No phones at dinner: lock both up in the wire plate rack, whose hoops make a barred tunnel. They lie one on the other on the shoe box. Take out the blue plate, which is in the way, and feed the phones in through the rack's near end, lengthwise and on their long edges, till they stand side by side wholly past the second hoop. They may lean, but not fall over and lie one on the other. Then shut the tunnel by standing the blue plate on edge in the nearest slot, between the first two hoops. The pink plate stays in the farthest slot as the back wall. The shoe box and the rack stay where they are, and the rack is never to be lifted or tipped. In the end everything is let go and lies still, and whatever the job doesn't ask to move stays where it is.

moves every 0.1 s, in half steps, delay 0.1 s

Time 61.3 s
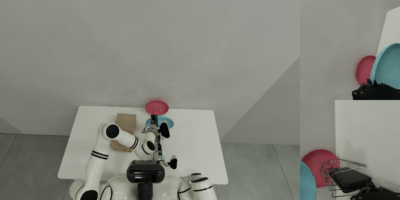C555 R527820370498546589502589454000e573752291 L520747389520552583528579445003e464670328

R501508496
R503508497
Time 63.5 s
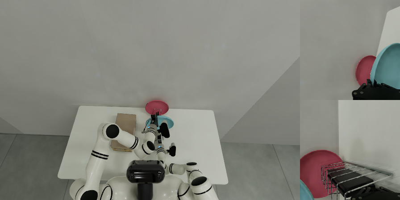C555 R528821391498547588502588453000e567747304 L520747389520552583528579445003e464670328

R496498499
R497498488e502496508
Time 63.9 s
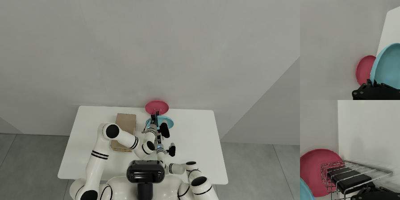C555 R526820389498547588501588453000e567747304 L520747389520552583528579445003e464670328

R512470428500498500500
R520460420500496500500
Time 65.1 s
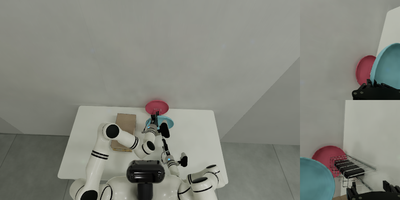C555 R535807366483545587509589456066e594740298 L520747389520552583528579445003e464670328

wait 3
L500508500
L500518500
L499540496498500501497
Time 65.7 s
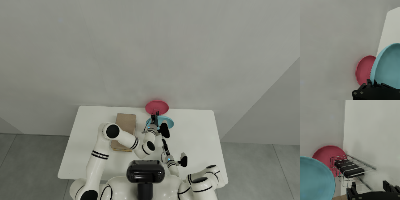C555 R535807366482545587509589456066e593740298 L520748389520551584528579445003e465671328

L498556494
L499564488
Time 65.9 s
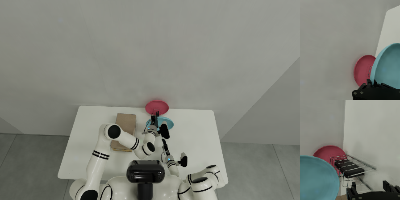C555 R535807366482545587509589456066e593740298 L520752389520552583528579445003e466674329

L498562486
L501558487
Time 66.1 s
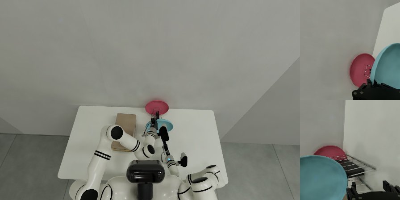C555 R535807366482545587509589456066e593740298 L520758388520552583528578445003e467679329

L500556492
L500556494
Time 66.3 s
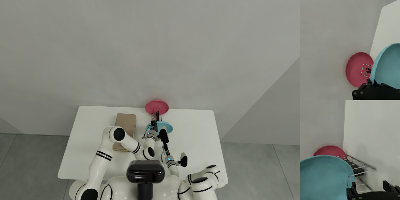C555 R535807366482545587509589456066e593740298 L520763387520552583528578445003e469683329

L498558494
L499552496496500501497
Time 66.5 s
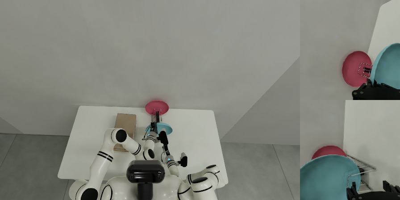C555 R535807366482545587509589456066e593740298 L520769387519552583528579445003e470687329

L501548496
L501536502496500499497
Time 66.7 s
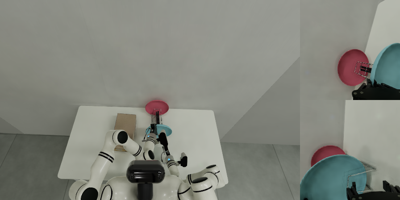C555 R535807366482545587509589456066e593740298 L520774386519553583528578444003e471691329

L501532502492500500497
L500520506494500500497
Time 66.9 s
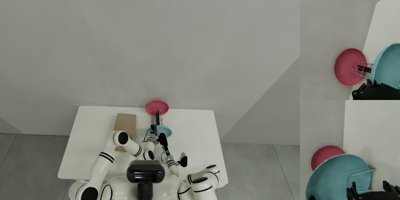C555 R535807366482545587509589456066e593740298 L520777387519554582528577442003e471693329

L500516506494500500497
L499510504496500501521
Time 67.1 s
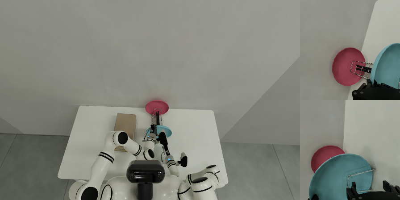C555 R535807366482545587509589456066e593740298 L521779387520556581528576441003e470694329

L497504503498498501521
L495498495498500501517
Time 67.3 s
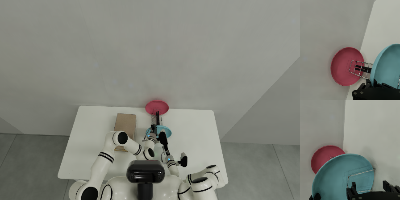C555 R535807366482545587509589456066e593740298 L521780388519557580527575440013e470694329

L496492486
L484478473
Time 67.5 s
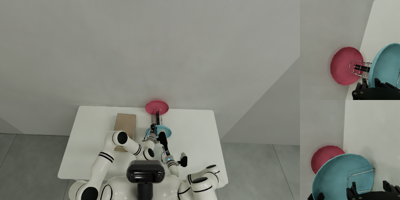C555 R535807366482545587509589456066e593740298 L520780387519557580527575440023e470693329

L473470462
L456468460500498500540
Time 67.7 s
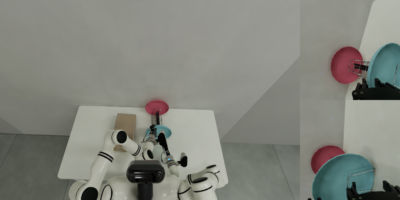C555 R535807366482545587509589456066e593740298 L518778383519558579527575439023e469691330

L442466462502498499540
L449474474502500499532e466486511
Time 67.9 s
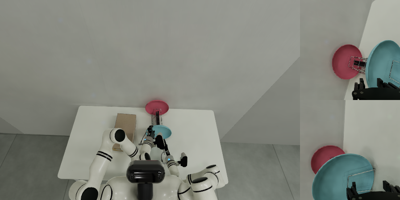C555 R535807366482545587509589456066e593740298 L514775378519558579528575439044e467689331

L461484486500500500513e470494510
L480492495
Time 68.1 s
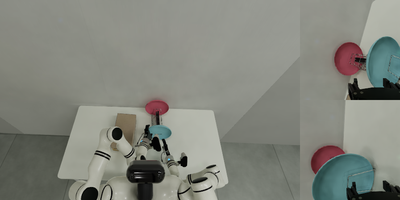C555 R535807366482545587509589456066e593740298 L509772376520557580527575440065e464687331

L494496500
hold
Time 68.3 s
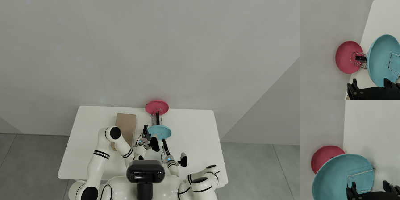C555 R535807366482545587509589456066e593740298 L508772375519557580527575440066e462687332

hold
hold
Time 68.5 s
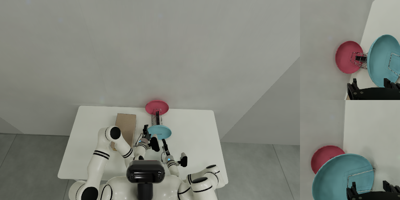C555 R535807366482545587509589456066e593740298 L508772375519557580528575440066e462687332

hold
hold
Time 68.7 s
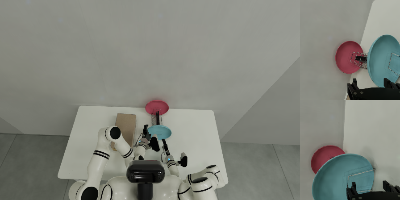C555 R535807366482545587509589456066e593740298 L508772375519557580528575440066e462687332

hold
hold
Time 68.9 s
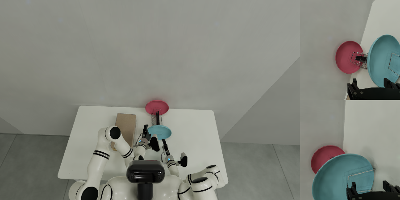C555 R535807366482545587509589456066e593740298 L507772375519557580528575440066e462687332

hold
hold
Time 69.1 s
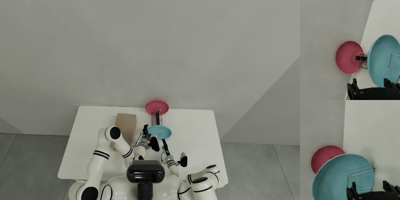C555 R535807366482545587509589456066e593740298 L507772375519557580528575440066e462687332

hold
hold
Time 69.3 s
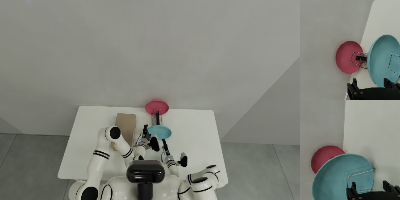C555 R535807366482545587509589456066e593740298 L507772375519557580528575440066e462687332

hold
hold
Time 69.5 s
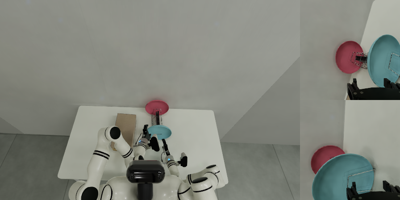C555 R535807366482545587509589456066e593740298 L507772375519557580528575440066e462687332

done
